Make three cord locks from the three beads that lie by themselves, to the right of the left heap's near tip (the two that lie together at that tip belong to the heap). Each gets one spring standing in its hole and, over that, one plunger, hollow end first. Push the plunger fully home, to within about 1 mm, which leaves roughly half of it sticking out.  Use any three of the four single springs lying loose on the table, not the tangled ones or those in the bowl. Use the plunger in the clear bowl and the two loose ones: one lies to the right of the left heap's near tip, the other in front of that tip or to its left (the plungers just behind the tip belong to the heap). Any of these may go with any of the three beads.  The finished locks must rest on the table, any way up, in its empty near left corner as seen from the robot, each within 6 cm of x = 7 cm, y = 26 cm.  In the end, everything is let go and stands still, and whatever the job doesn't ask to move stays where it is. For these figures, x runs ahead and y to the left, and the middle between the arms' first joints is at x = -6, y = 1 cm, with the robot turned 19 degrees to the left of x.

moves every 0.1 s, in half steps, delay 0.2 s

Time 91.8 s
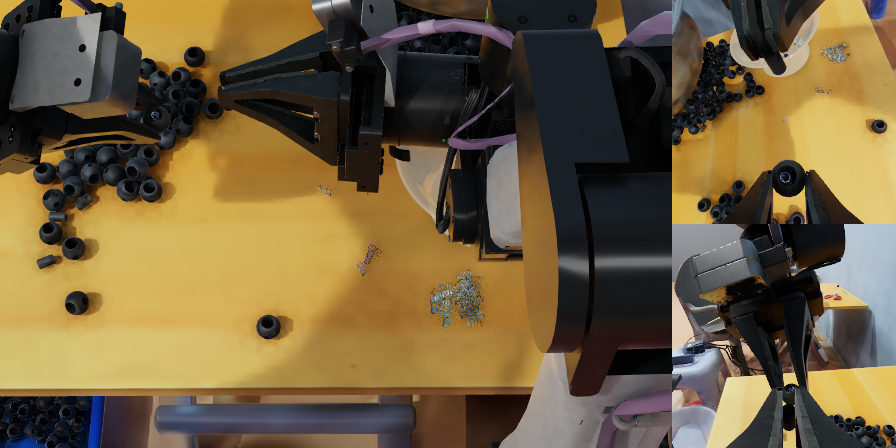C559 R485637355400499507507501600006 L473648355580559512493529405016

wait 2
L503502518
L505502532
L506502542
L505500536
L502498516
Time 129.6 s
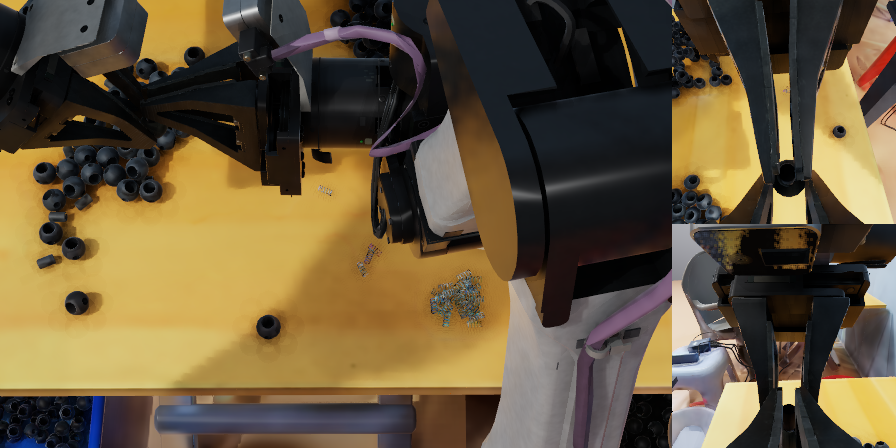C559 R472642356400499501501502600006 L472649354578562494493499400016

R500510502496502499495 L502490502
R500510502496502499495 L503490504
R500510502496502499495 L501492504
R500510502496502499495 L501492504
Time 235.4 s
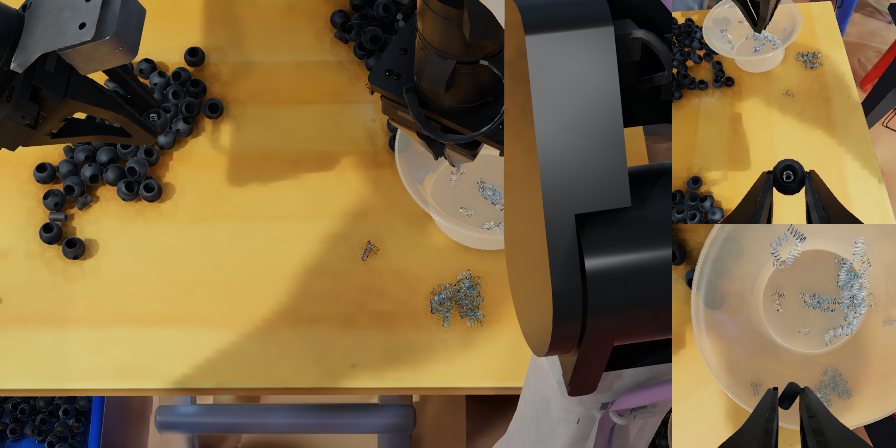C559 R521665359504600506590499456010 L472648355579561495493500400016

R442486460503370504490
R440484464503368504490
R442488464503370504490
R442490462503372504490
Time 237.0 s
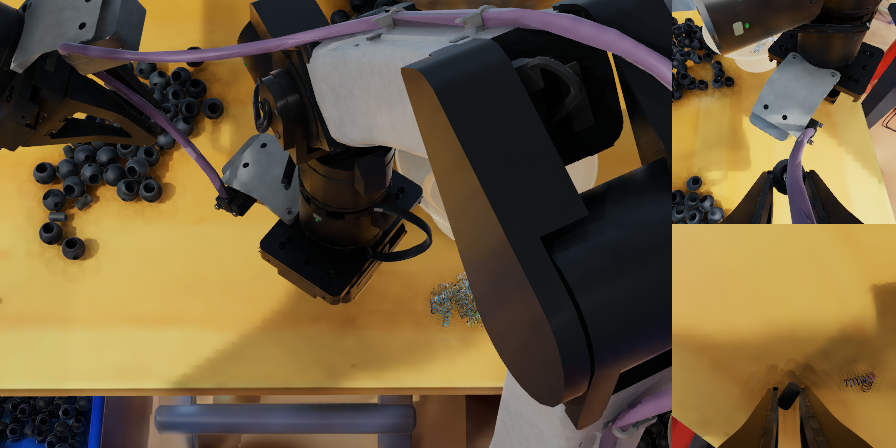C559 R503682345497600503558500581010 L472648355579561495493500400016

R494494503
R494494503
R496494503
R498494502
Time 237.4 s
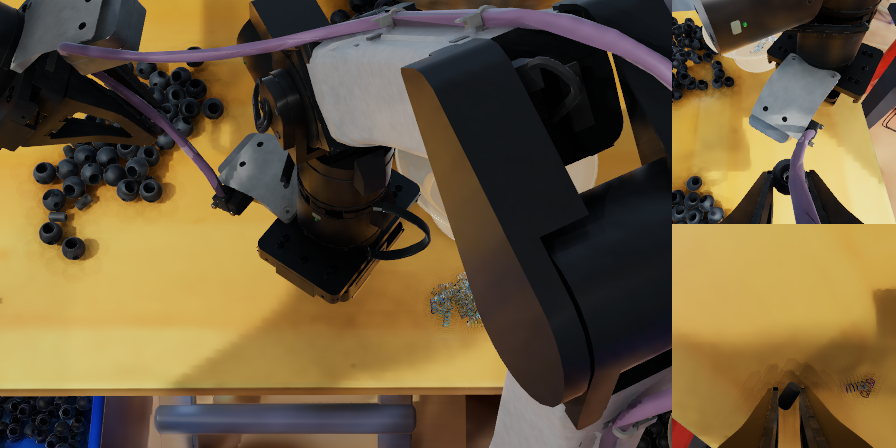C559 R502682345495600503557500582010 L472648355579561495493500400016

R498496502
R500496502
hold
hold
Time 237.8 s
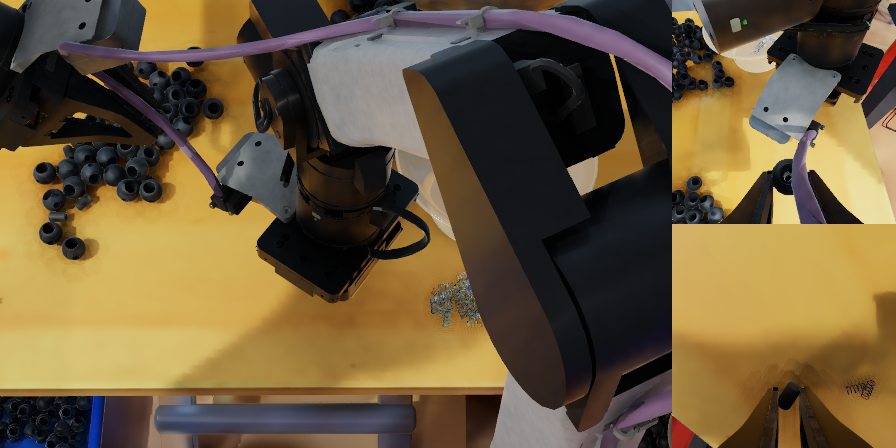C559 R502682345495600503556501583010 L472648355579561495493500400016

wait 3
R500506500
R500512500
R502516500
R502518498
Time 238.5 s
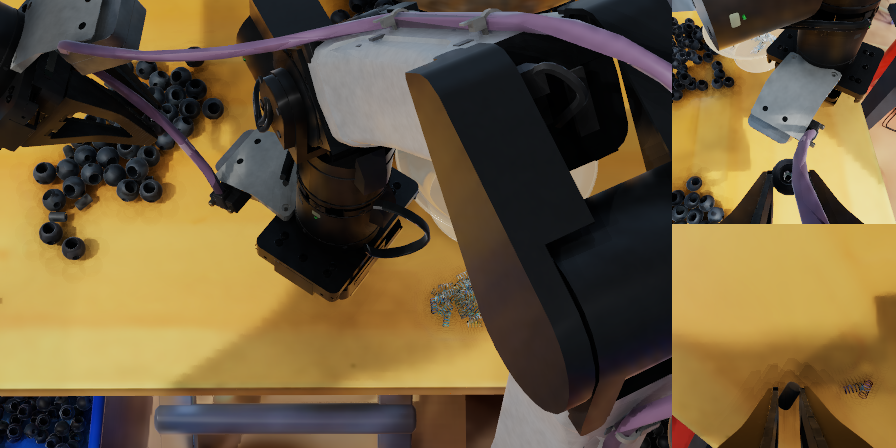C559 R501681345494600504556500583010 L472648355579561495493500400016

R503520495
R503518495
R505520493495500497490
R505520491493500497490
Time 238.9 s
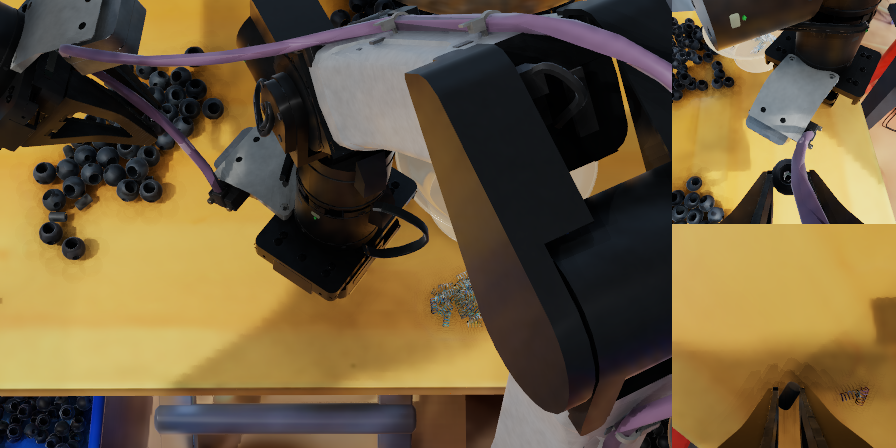C559 R501682346493600506556499583010 L472648355579561495493500400016

R505518491493500497514
R507518491493500497508
R505516491493500497506
R505516491493500497500
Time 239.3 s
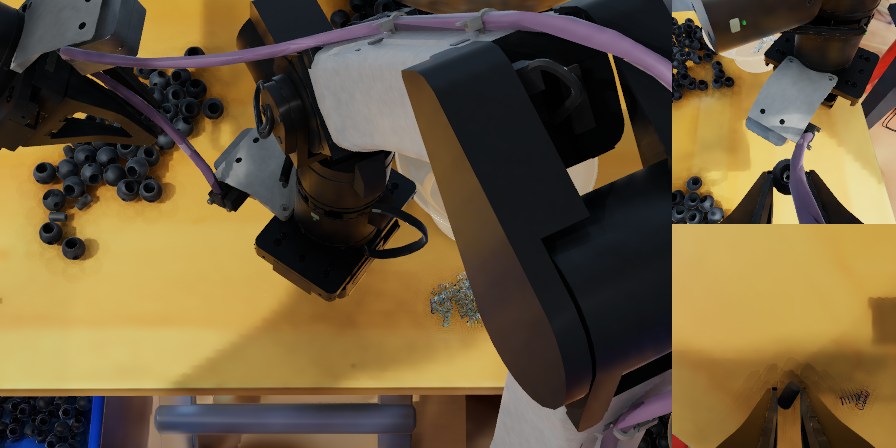C559 R501682346493600506556499583016 L472648355579561495493500400016

R505512491495500497500
R503508493
R502502498
hold
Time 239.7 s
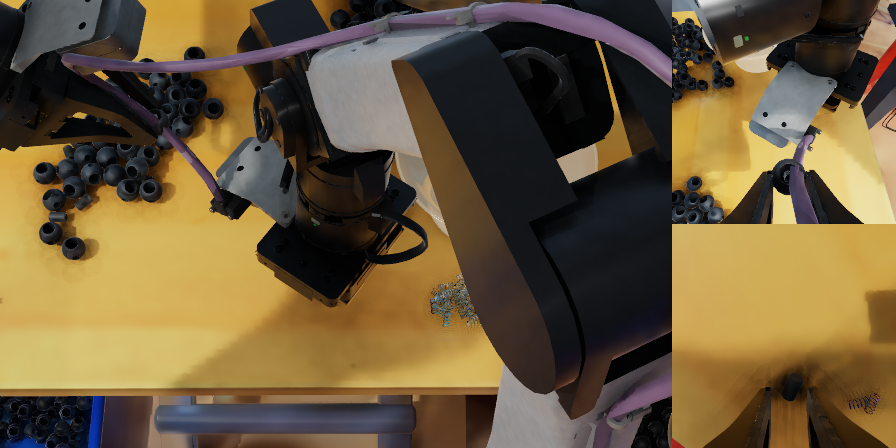C559 R501684345494600504556500583018 L472648355579561495493500400016

hold
R500490502
R500480502
R499474506497528496500
R494470513495554495500
R491468520495578493500
R490472516493588491500
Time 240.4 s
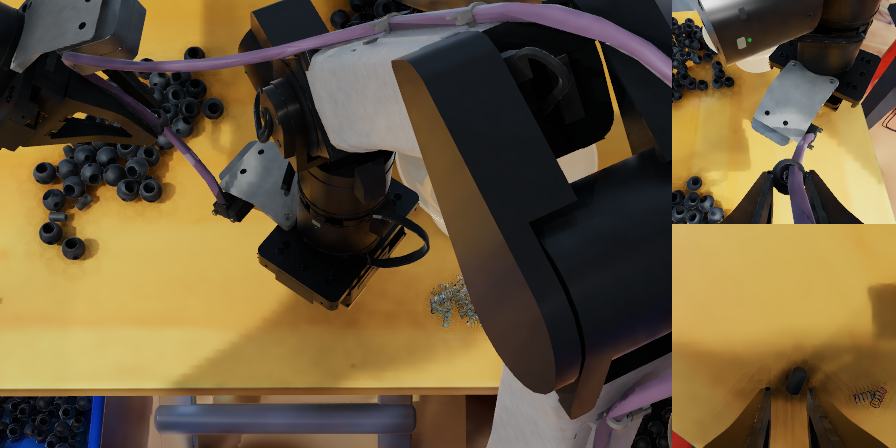C559 R502683345495600502560501580018 L472648355579561495493500400016

R501484504493568491500
R504488499495544491500
R506492499497524492500
R505492503499514494500
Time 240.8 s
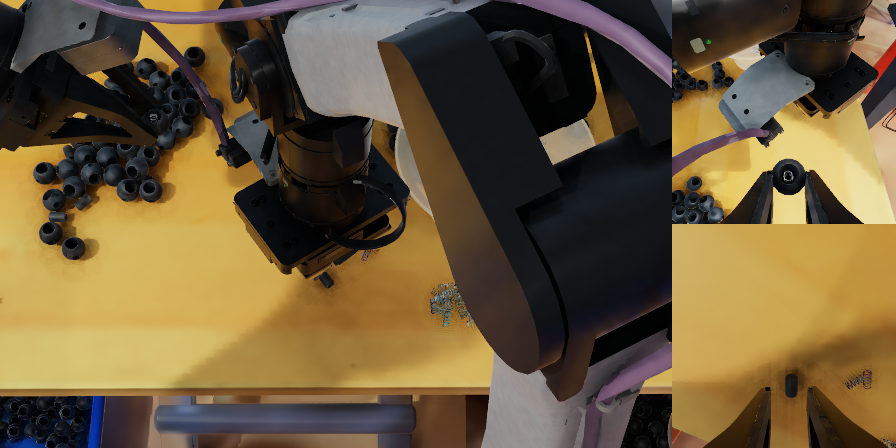C559 R500680347497600500583502555018 L472648355579561495493500400016

R503492506501508496500
R501490508501506496500
R501492508
R501494506
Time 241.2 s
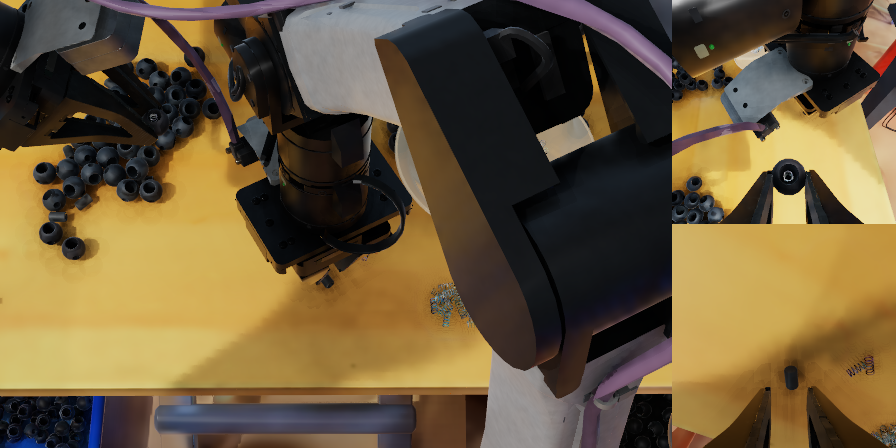C559 R500680346499600499587501549018 L472648355579561495493500400016

hold
hold
hold
hold
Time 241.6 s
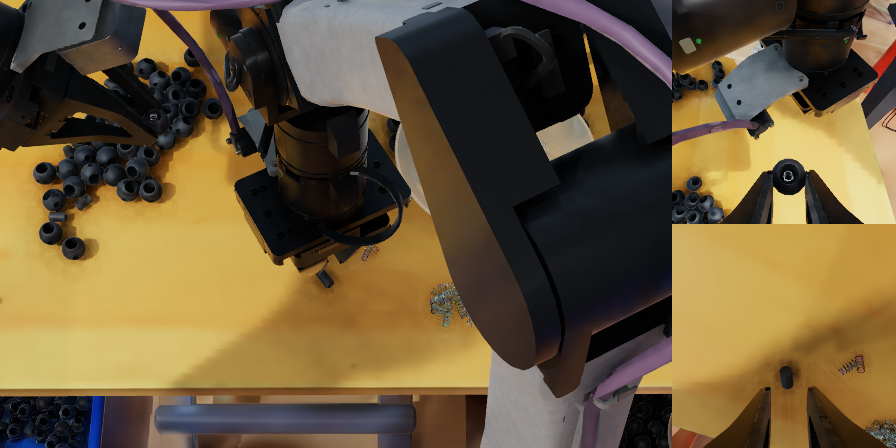C559 R500679347500600500588500548018 L472648355579561495493500400016

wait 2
R496506503502494502500
R493514507502490502500
R489520510502488502500
R490522512500486502500
R492516511502488502500
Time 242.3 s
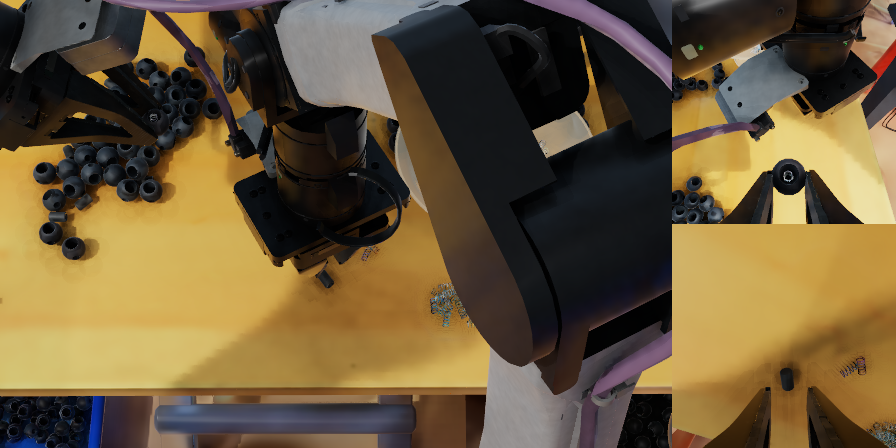C559 R500680347501600499587500549018 L472648355579561495493500400016

R492512511502490502500
R492510511505494503500
R493510511505494503500
R495508509505496503500
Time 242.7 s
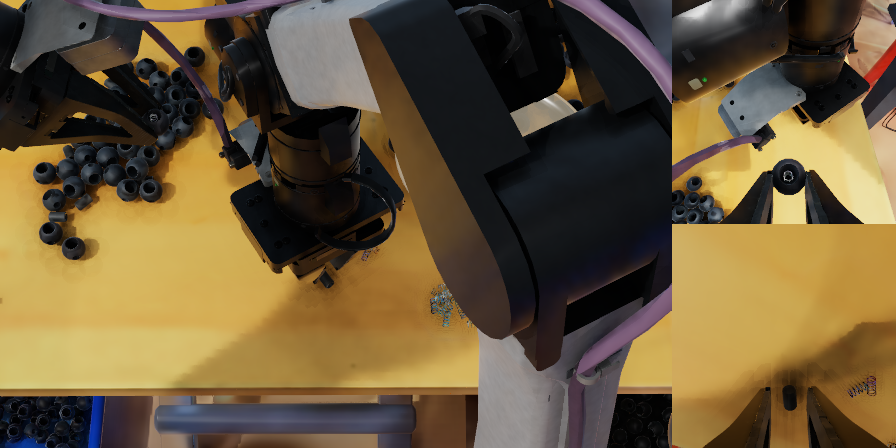C559 R499683348501600498585500552018 L472648355579561495493500400016

R497508505
R498508502
R500510500
R500510498
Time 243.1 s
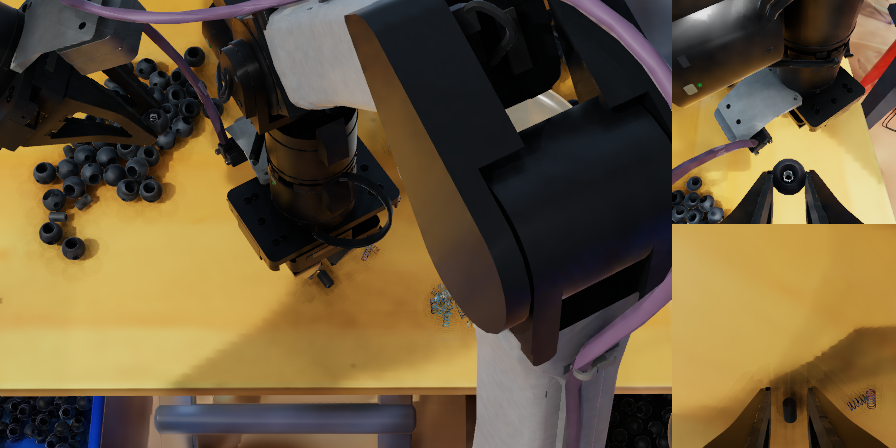C559 R499684349500600500585500553018 L472648355579561495493500400016

R502510498
R501510496
R501510496
R501510496
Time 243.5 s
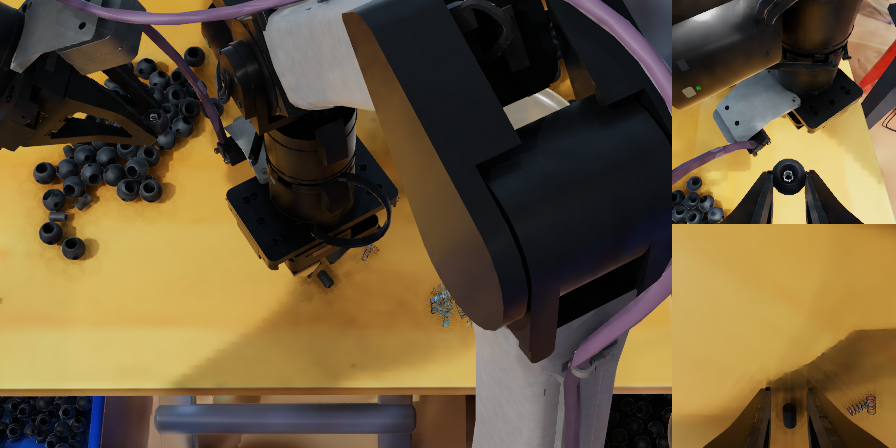C559 R498684349500600500585500553018 L472648355579561495493500400016

R503510493
R503508493
R503506495
R500502498
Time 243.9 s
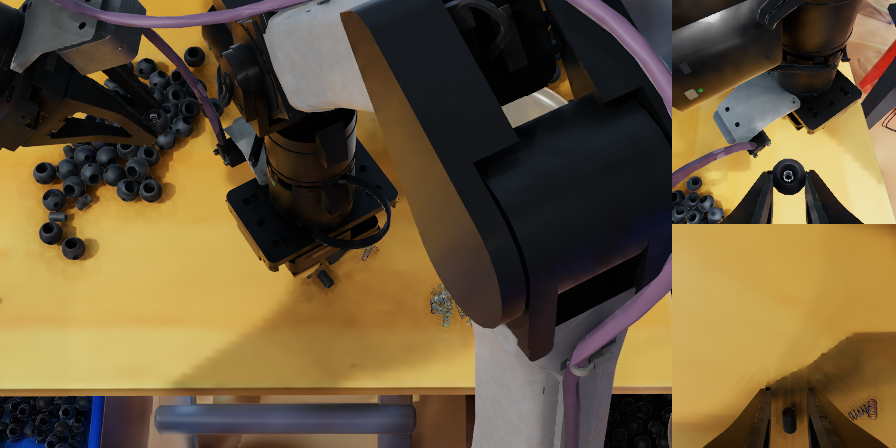C559 R498685349500600501585500553018 L472648355579561495493500400016

hold
R502502498498500500482
R502502498498500500482
R502502498498500498494
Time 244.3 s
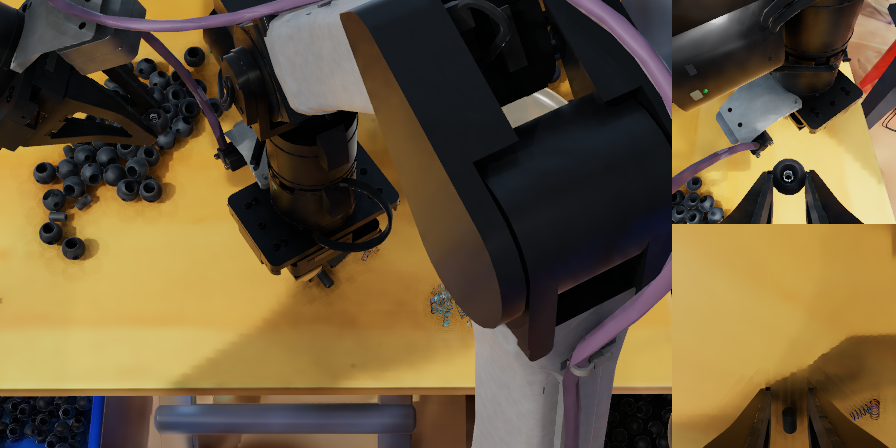C559 R498685349500600500584500554012 L472648355579561495493500400016

R500502498498500500495
R500502498498500500495
R500502498498500500495
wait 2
R502486498
R502472498
R502448498
R498426502
R490410514510504517495
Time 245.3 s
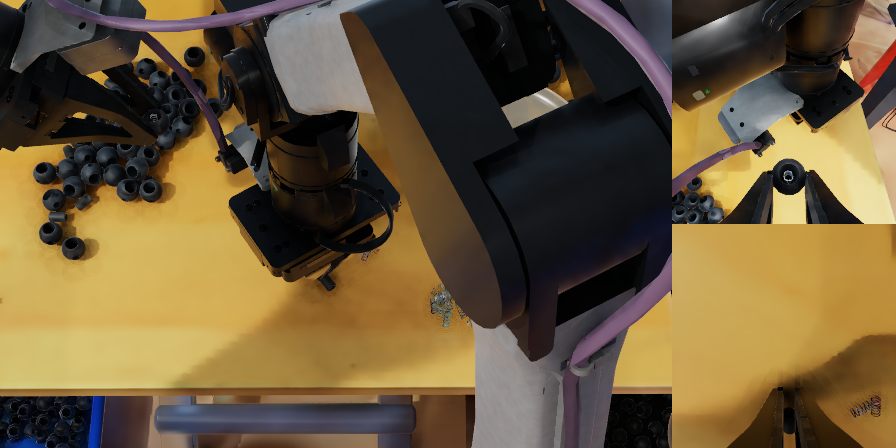C559 R499685348500600499584500554006 L472648355579561495493500400016

R486404514519508534495
R483414510523510551495
R481428507525510563495
R473440508528504569495
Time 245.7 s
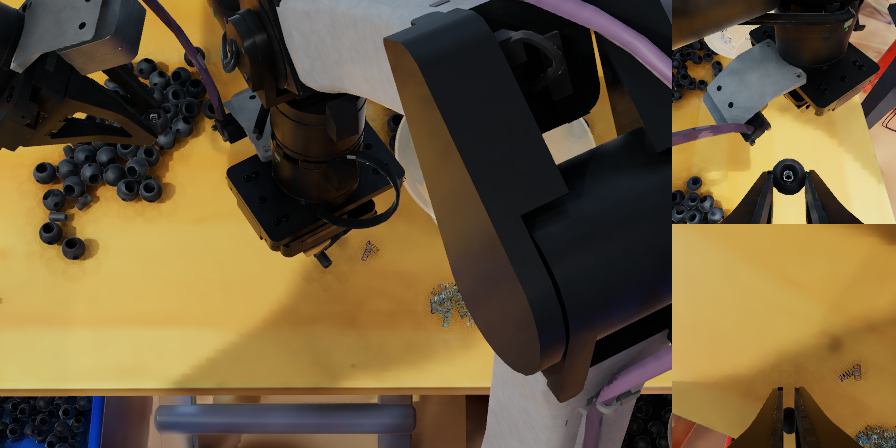C559 R498675349493600502585504553006 L472648355579561495493500400016

R462440516533500574495
R455432525539496575495
R454426529545492576495
R454420531549488578495
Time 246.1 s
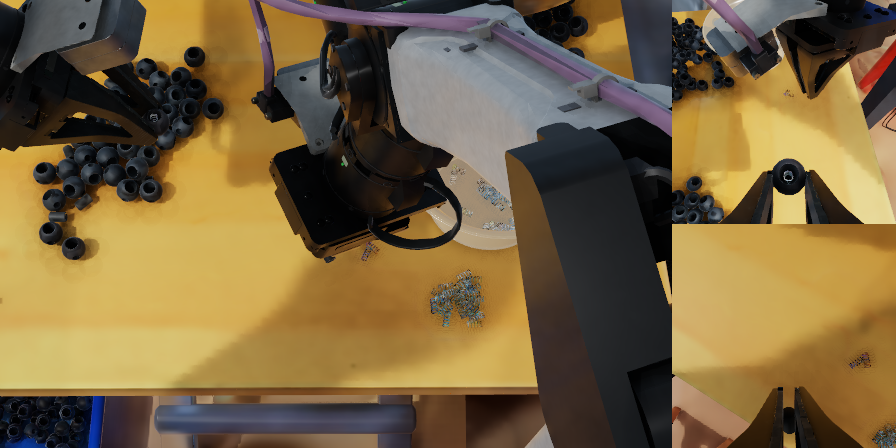C559 R499670347466593512584525548006 L472648355579561495493500400016

R454416531553484577495
R454408531559478574495
R456402531565472572495
R458394528572468568495
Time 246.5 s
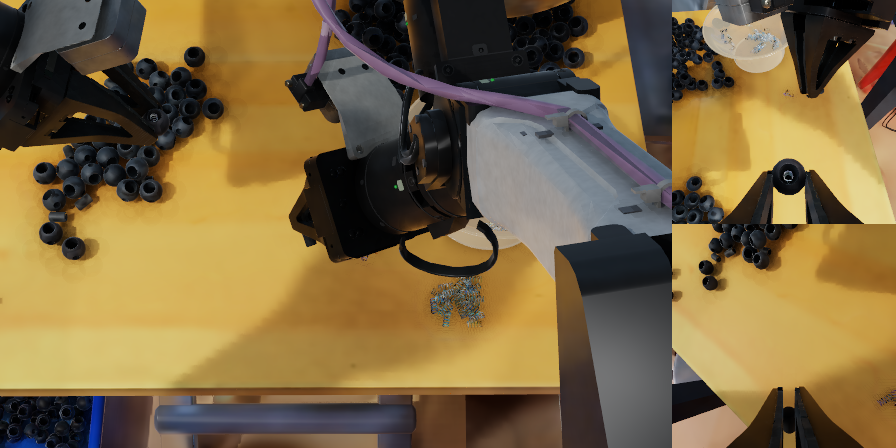C559 R496665348438574526573544553006 L472648355579561495493500400016

R461390526576464566495
R463386521581458561495
R466386519585454557495
R468386515590448550495
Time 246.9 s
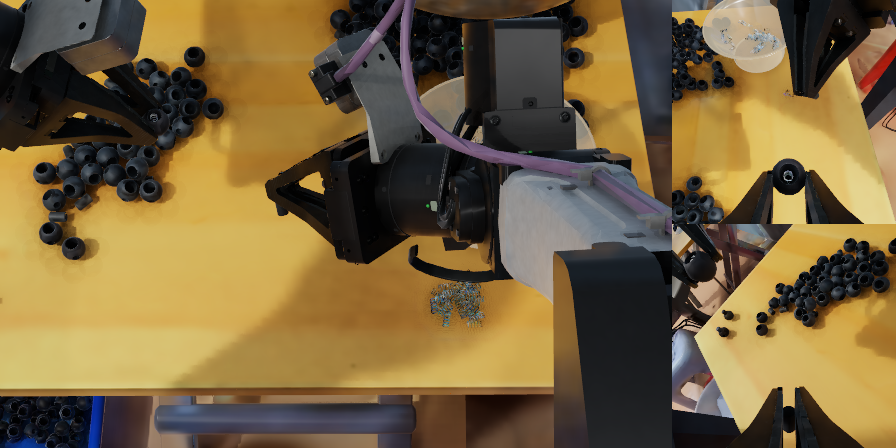C559 R492658351416544533553548570006 L472648355579561495493500400016

R471384508595446543495
R464390503589450532495
R457398498584454522495
R441418496567466515495
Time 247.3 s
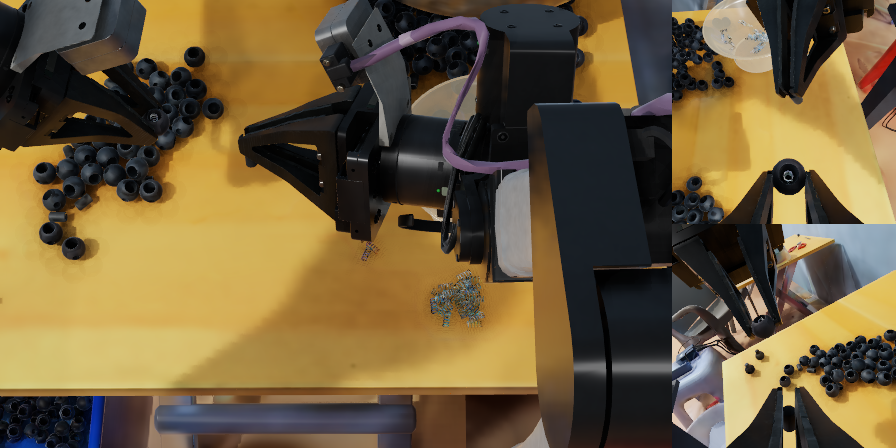C559 R487650355404513524527533591006 L472648355579561495493500400016

R427436500552476509495
R447452499535488507495
R475462508523498505495
R494466515517504504495
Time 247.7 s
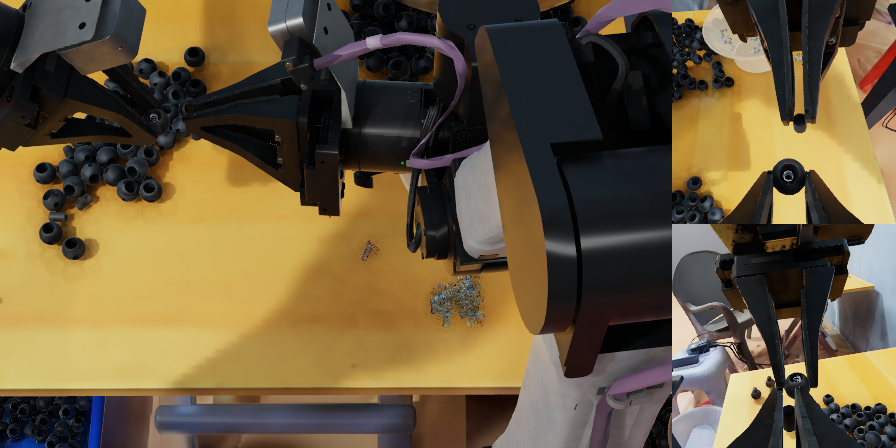C559 R478644354400502507507510599006 L472648355579561495493500400016

R498470514515504504495
R500470514513504504495
R500470514513504504495
R500476512508504503495
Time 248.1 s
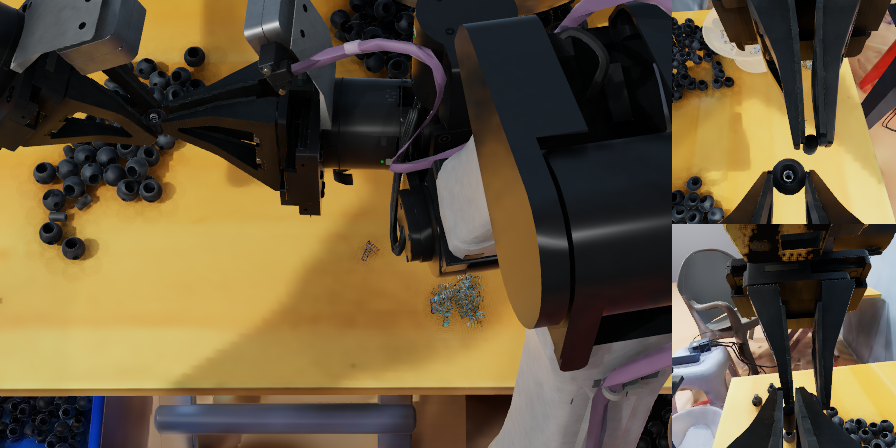C559 R476642353400501506506506600006 L472648355579561495493500400016

R499484506506502501495
R500490502
R500492500
R500494500
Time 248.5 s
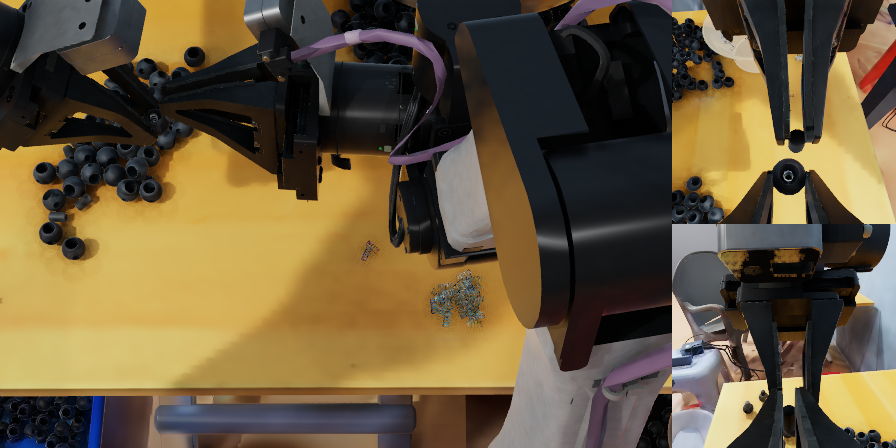C559 R475640355400500507507503600006 L472648355579561495493500400016

hold
hold
hold
hold
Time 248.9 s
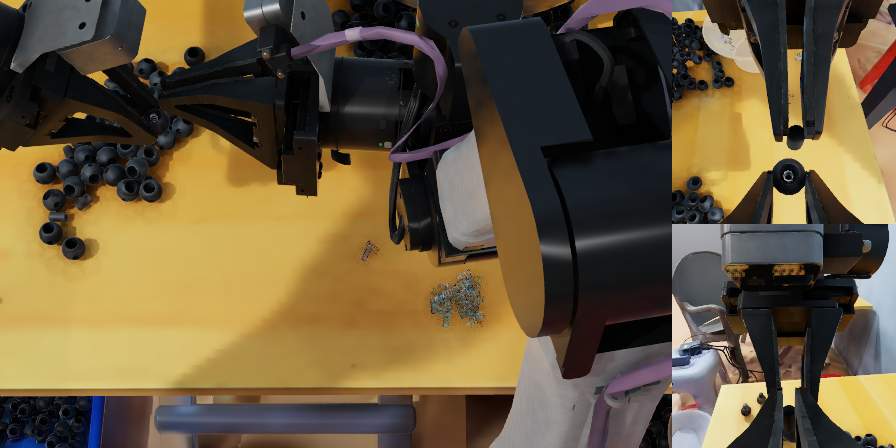C559 R475639355400499507507501600006 L472648355579561495493500400016

hold
hold
hold
hold
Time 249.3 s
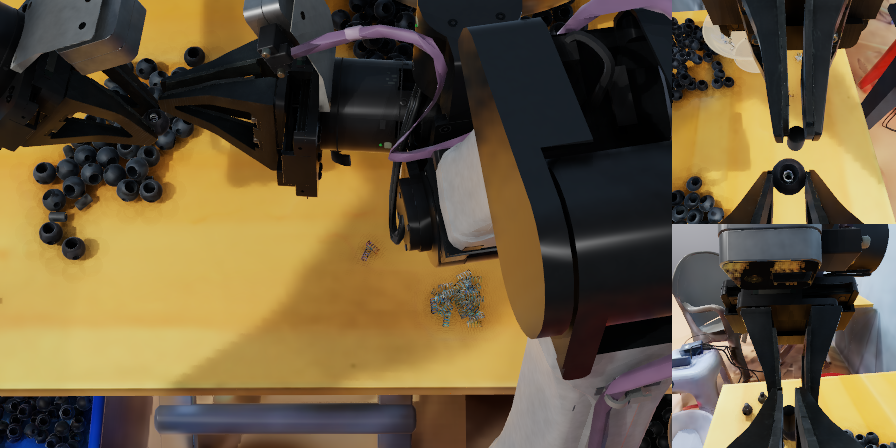C559 R475639355400500507507502600006 L472648355579561494493500400016

hold
R496502501
R490506501
R486508504
R484510504
R482512505
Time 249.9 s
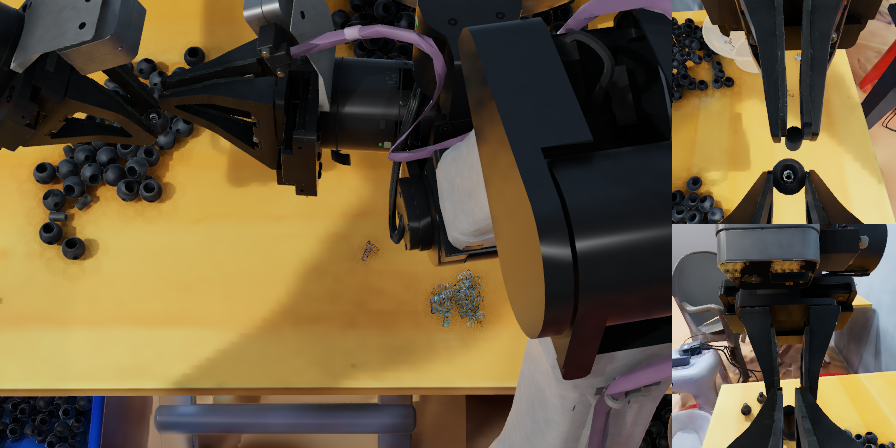C559 R475639355400500508508502600006 L472648355579561494493500400016

R486514504
R490512503
R494512503
R494510501
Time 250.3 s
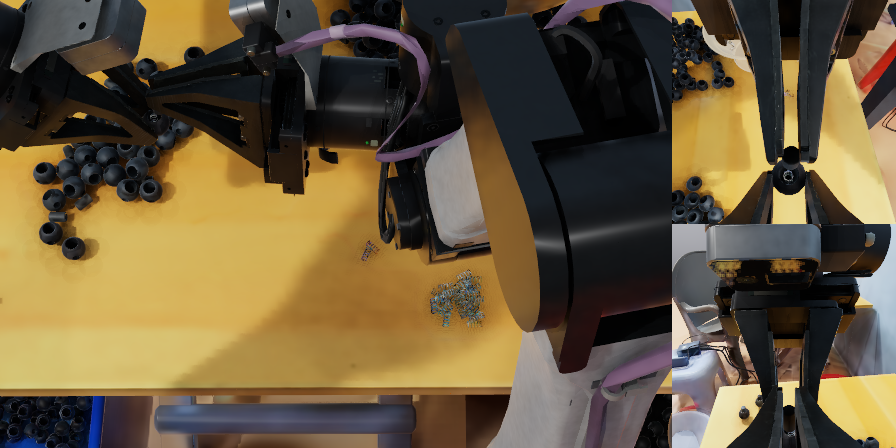C559 R473640356400500508508502600006 L472648355579561494493500400016

R496510501
R496508499
R498504500
hold
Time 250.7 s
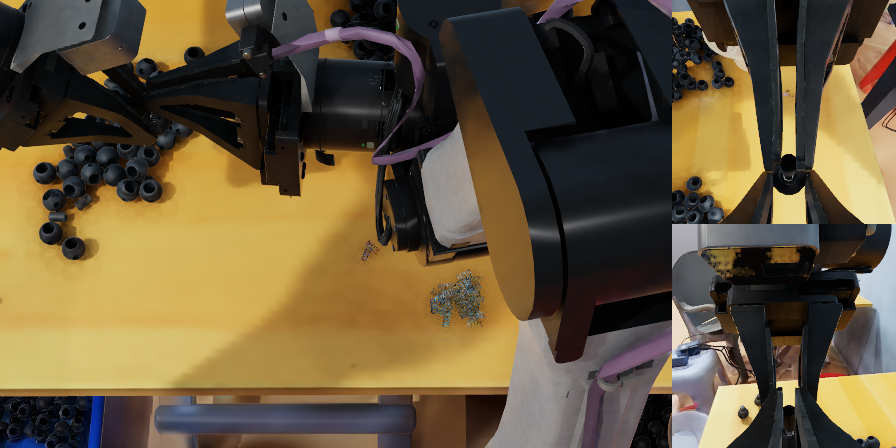C559 R473640356400500508508502600006 L472648355579561494493500400016

hold
hold
R500502498500498500495
R497504496500496500495
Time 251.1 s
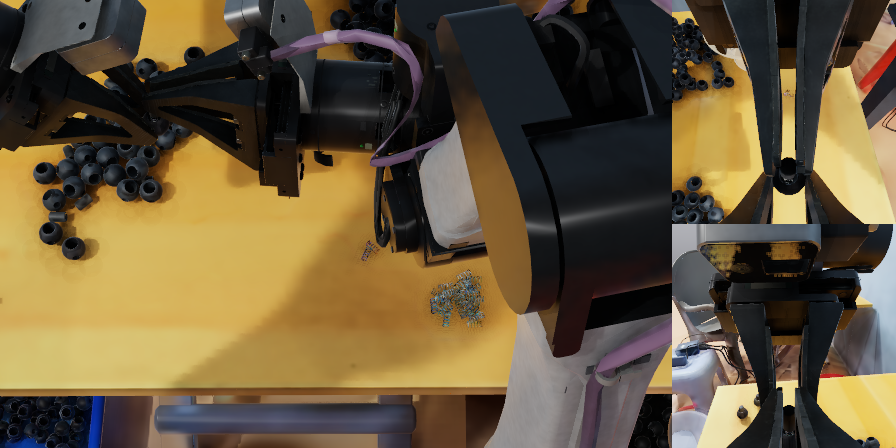C559 R473641356400500508508501600006 L472648355579561494493500400016

R497504496
R500502498
hold
hold
hold
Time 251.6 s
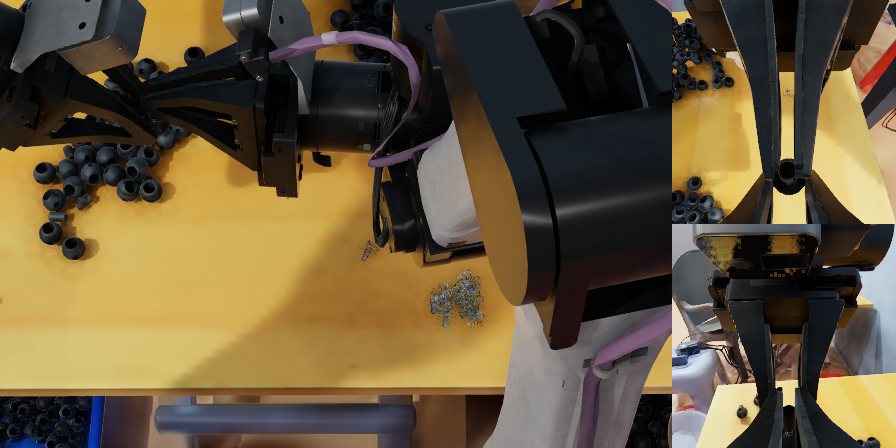C559 R472641356400500507507501600006 L472648355579561494493500400016

R502504498498498500495
R500506500496498501495
R500508500
R500508500494500499495
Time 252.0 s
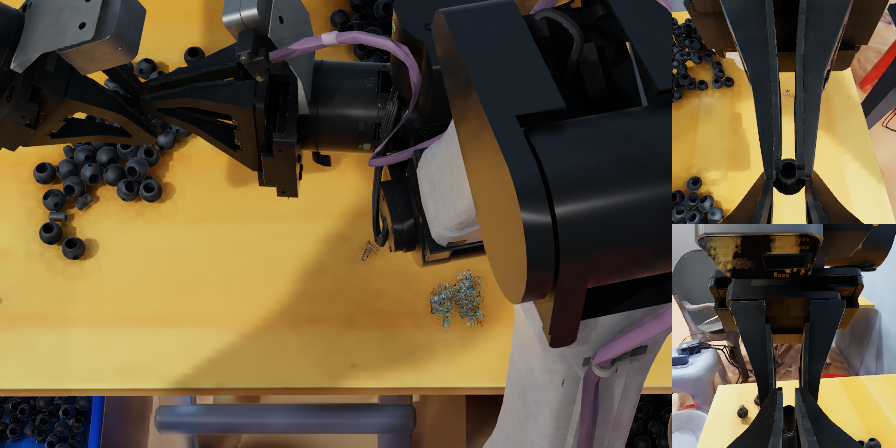C559 R472641356400500507507501600006 L472648355579561494493500400016

R502510500492500499495 L500498500
R502512500490500497495 L500496500
R502514500490500497495 L500494500
R502514500490500497495 L500492500
